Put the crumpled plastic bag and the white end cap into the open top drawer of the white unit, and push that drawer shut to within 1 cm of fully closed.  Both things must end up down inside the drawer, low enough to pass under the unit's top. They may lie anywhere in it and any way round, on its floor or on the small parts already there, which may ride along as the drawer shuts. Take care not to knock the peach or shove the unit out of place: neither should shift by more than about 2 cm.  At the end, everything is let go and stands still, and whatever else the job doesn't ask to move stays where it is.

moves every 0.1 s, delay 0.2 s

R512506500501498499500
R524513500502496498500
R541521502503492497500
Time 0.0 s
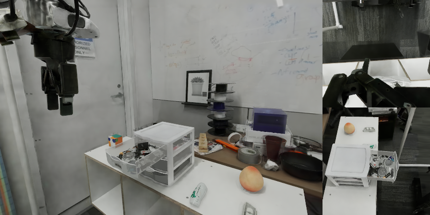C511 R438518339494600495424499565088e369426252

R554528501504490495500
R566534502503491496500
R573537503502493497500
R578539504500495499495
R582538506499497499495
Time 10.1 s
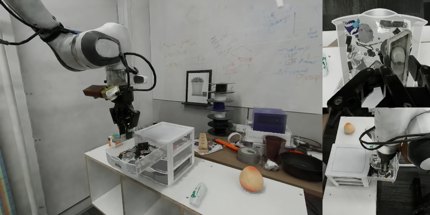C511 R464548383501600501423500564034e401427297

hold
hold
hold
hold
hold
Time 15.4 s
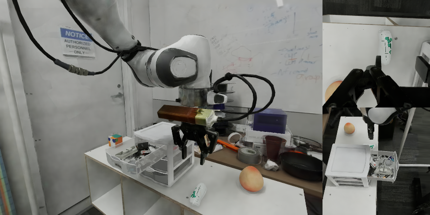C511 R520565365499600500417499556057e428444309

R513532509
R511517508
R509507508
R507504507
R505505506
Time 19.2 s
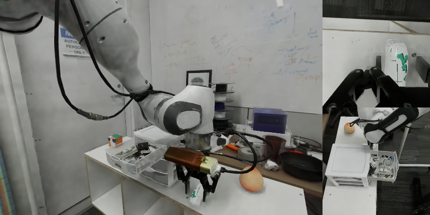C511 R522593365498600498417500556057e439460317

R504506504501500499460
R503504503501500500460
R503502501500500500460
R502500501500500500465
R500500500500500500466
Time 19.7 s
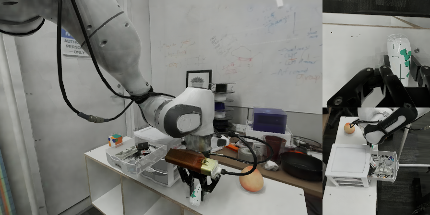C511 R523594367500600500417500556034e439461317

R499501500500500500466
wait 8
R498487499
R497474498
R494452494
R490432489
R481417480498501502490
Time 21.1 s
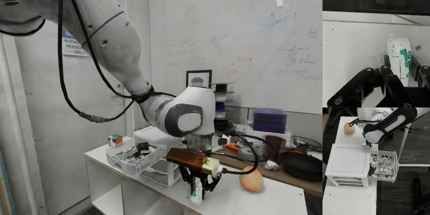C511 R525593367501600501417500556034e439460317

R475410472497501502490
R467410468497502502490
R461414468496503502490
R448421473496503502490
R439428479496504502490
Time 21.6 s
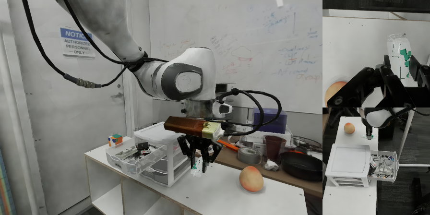C511 R523566365501600503418499557034e430446309

R428440489496505501490
R420450495496506501490
R415468504496506501490
R414482510497506501490
R422502515497506501490
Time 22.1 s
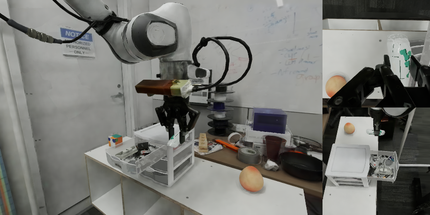C511 R504543365500600502419499559034e415432299

R433516517497505500490
R453522514497505499490
R469524511498504498490
R485515503498504498490
R496507498498503498490
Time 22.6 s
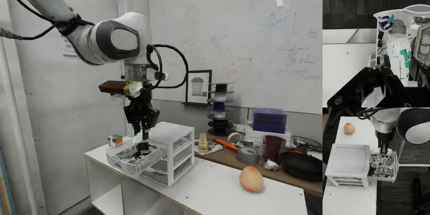C511 R478546375498600501421498562034e405427296

R501501496498503498490
R502498495499503497490
R502497495499503497490
R501497495498503498490
R500497495
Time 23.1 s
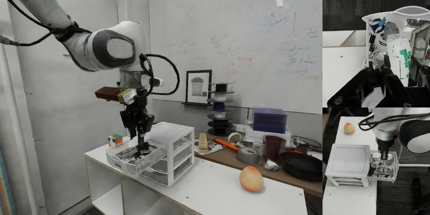C511 R475549376498600501422498563034e405428297

R499497496
R498497497
R498497497
R498498497
R498498498
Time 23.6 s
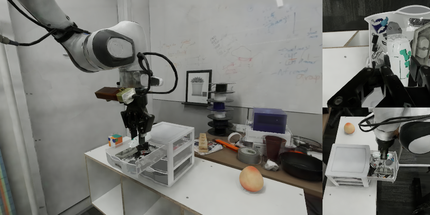C511 R476549375500600500424500564034e405428297

R499499498
hold
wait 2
R498508499
R497515498
R498526498
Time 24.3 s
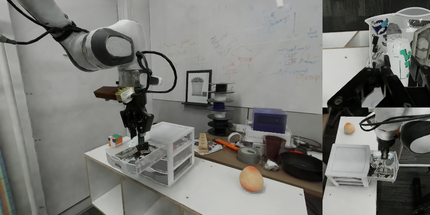C511 R475549375500600500424500565034e405427296

R500535501
R504538504
R505538506
R506528507
R506517508503500498490
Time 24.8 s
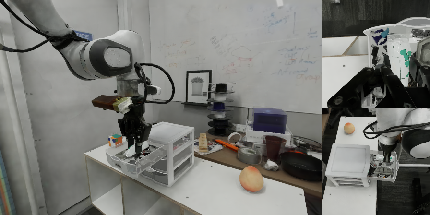C511 R473557372499600497424501565034e406428298

R506509508503500498490
R505505508503500499490
R505504507
R505504507
R504505506502500499514
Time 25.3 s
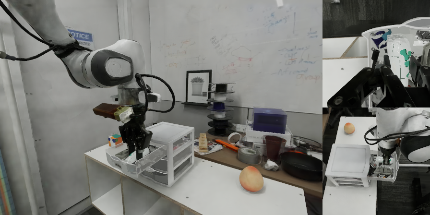C511 R474561372499600498424501565034e408430301

R502505505502500500512
R501504503501500500512
R500502502501500501506
hold
hold
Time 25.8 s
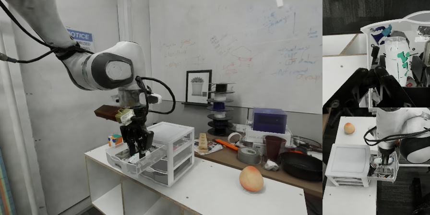C511 R475562374500600499424501565046e408430301

hold
hold
hold
hold
hold
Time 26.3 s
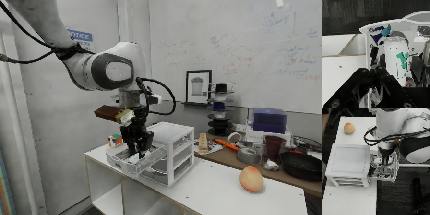C511 R475563374500600500424500565045e408430302

hold
hold
hold
hold
R500487500
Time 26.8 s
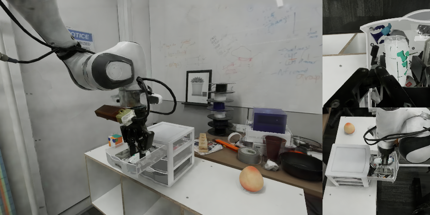C511 R475562374500600500424500565045e408430301

R500475500
R494465495502500498500
R486459487504500496500
R467459471504500496500
R450462457503501496500
R438466447503501496480
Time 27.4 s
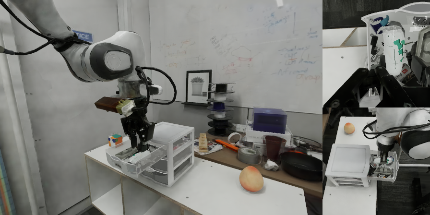C511 R476554375502600504424499565045e405428296

R432469443503502495480
R437491449503502494468
R445513457504502494477
R466538475504502494476
R485555490503502495486
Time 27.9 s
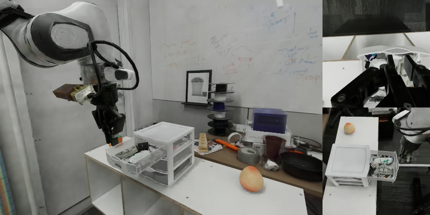C511 R457544361505600508423499564018e390422277

R496554499502502497493
R501549504
R504533507
R506519508
R511507513501502498500
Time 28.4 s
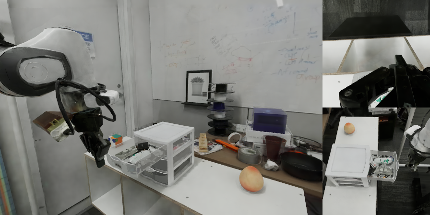C511 R451560357509599512423499564000e390422278

R515501518501502498500
R521499524501502498500
R525500528
R529501533501502498500
R533503537
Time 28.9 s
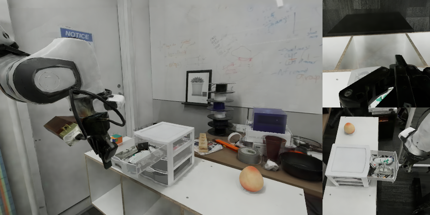C511 R456562362510599513423500564000e395423285

R536503540501502499500
R537503541
R536503539500501499500
R535503537
R530503532500501500500
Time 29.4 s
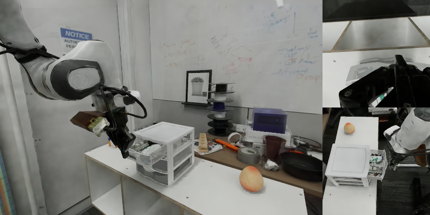C511 R467561375513598516424500565000e401426294

R527503528
R521503521
R516503516
R510503510
R505503505
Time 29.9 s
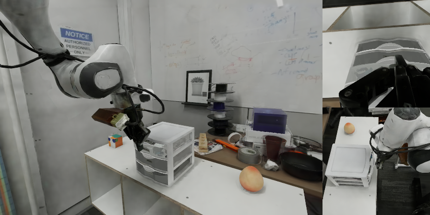C511 R477561386515597517425500566000e407430301

R502502502
R500502500
hold
hold
hold
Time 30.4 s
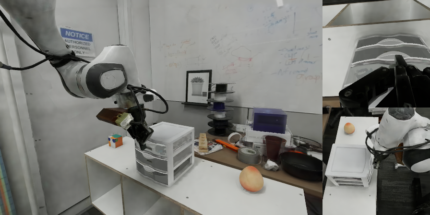C511 R478561388514597517425500566000e409431303

hold
hold
hold
hold
hold
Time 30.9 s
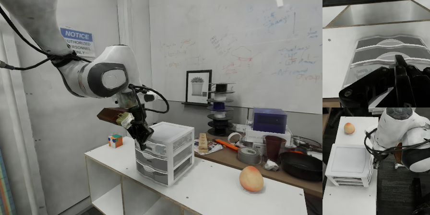C511 R478561388513598516425500566000e409431303

R493497491
R487495483
R478486472500500499540
R470477462500500499540
R467465459501500498540
R466457458501499498540
R470458463500499499540
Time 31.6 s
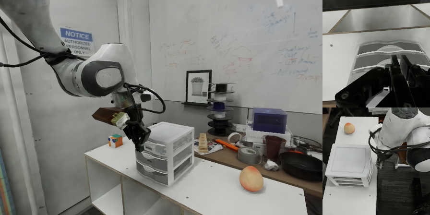C511 R475560383513598516425499566016e406429300

R474462467500499499540
R482475476499499498540
R487487482499500498540
R491496486499500499532
R493500489499500499524
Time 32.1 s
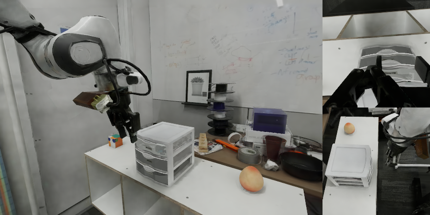C511 R468547375513598517424499566060e396424286

R494501491499500499515
R495500492499500499506
R496499493
R497497495
R498497497
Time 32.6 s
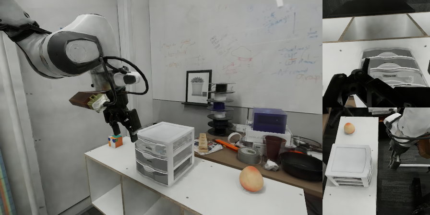C511 R467547373513598516424500565088e395423285

R498498499
hold
hold
R501501502
R502501502
